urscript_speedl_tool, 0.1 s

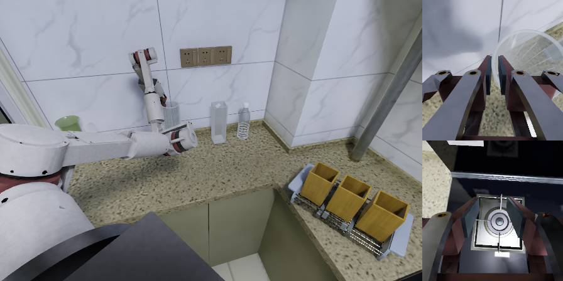R 777 492 70, 53 83 18, 33 0 -95, 40. L -246 475 924, 11 85 52, 97 1 -23, 9. Base. Head 41 37. Camera 728, 0 60 80, 100 0 0

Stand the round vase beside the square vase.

speedl(in_tool([0.000, 0.000, 0.000, 0.00, 0.00, 0.00]), a=5) # right
rq_move(121) # right
speedl(in_tool([0.195, 0.332, 0.092, -0.59, 0.31, 0.69]), a=5) # left
rq_move(255) # left
set_base([0.000, 0.000, 0.00])
set_head([0.00, 0.00])
